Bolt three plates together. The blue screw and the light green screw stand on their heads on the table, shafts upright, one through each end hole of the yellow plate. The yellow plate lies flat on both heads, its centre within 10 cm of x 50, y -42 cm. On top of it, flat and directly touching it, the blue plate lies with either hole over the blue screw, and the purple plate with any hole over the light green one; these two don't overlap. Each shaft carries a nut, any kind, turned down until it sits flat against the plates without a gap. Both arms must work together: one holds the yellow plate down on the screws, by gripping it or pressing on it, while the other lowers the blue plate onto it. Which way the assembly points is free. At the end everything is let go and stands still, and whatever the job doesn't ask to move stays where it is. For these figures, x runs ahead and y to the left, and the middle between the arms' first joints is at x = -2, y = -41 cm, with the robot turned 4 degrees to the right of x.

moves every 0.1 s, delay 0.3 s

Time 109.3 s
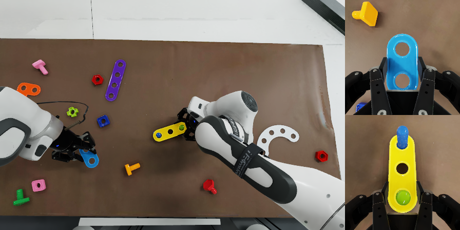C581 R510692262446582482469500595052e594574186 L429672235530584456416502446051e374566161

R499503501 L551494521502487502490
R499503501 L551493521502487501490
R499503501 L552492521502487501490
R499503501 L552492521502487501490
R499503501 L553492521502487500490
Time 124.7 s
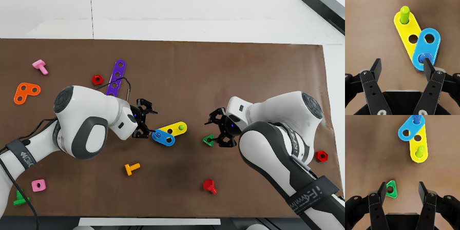C581 R542672258454588487473501596062e600560162 L487674269555583496493500400070e391572182

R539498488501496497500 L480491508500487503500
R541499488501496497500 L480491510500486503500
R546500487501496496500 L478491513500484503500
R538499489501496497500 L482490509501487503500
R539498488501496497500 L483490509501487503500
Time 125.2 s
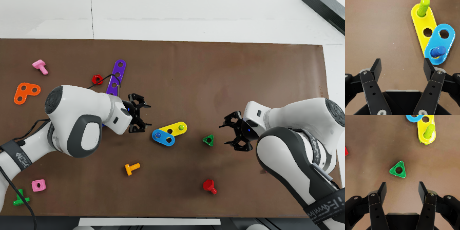C581 R559672255460591489474501597062e601558156 L481674277554584505509499400070e390572181

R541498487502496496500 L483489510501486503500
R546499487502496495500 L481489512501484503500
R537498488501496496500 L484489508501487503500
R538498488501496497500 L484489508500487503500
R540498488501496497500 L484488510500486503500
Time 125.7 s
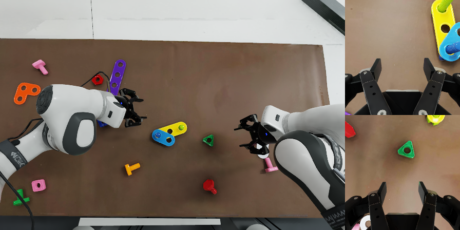C581 R574672252465593490474500597062e602557151 L474674284553584513525499403070e390572181

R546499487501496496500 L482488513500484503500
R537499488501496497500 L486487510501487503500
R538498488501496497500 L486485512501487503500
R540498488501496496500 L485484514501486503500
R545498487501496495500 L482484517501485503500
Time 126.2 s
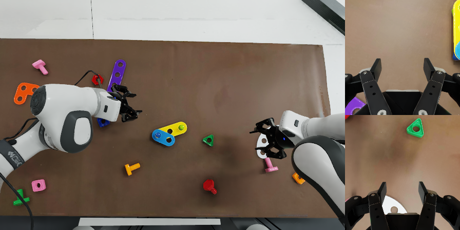C581 R589672250469595492475500597062e603556147 L468676289549585520539499408070e391571181

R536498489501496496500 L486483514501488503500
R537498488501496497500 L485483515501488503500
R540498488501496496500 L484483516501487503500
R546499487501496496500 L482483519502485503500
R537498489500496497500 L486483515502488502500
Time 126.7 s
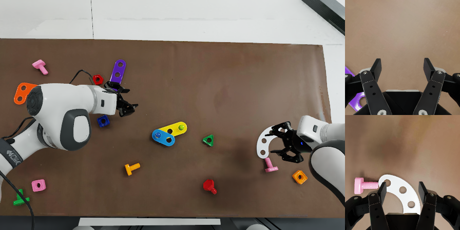C581 R603672247474596493475500597062e604555144 L463676295545585526553498415070e393571181

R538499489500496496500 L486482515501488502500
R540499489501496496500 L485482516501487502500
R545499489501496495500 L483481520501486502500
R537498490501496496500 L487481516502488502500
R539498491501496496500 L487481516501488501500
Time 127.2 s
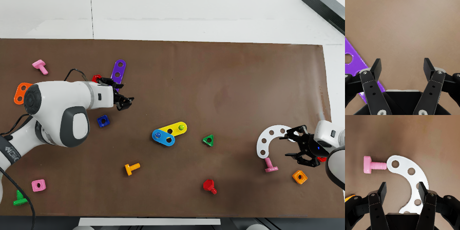C581 R618672244478597494475500597062e605555142 L457676302540586533566499425070e394572182

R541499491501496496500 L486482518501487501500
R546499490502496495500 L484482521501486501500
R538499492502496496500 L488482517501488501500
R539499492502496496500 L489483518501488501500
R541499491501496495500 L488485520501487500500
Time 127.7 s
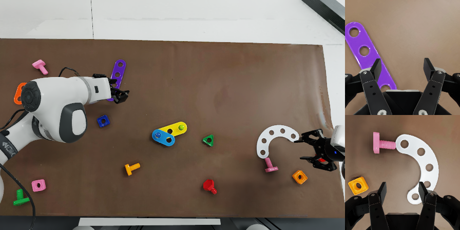C581 R634672241483598495476501597062e607555141 L450676308533586538577499436070e397573183

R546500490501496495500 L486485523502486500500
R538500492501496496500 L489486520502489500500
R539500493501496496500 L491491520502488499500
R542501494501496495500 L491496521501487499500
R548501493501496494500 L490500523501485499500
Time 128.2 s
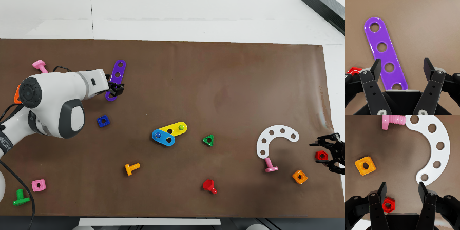C581 R647672238487599497476500597062e608555140 L445676313526587542584501447070e399574185

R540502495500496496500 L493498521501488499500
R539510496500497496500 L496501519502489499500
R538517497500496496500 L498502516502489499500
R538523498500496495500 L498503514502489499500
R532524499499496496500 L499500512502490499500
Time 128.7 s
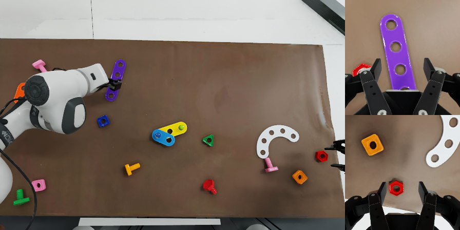C581 R660671234493600499476499597062e610555140 L441680318519587545591501459070e402576188

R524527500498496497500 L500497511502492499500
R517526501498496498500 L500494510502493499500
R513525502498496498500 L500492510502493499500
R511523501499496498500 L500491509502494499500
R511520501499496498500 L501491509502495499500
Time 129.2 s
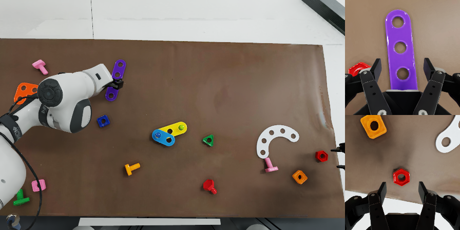C581 R669677233497600501477499597062e612556143 L440686319514587547595501469070e405579190

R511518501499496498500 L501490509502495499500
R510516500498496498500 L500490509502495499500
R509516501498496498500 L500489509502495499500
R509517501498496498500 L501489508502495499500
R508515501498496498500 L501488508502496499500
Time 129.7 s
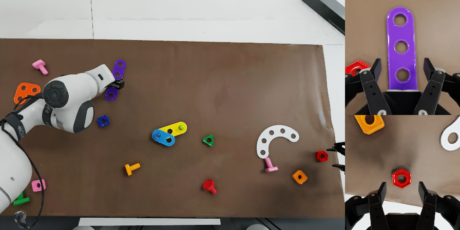C581 R670682233498600501477499597062e613556146 L440688320512587547596501473070e406579191

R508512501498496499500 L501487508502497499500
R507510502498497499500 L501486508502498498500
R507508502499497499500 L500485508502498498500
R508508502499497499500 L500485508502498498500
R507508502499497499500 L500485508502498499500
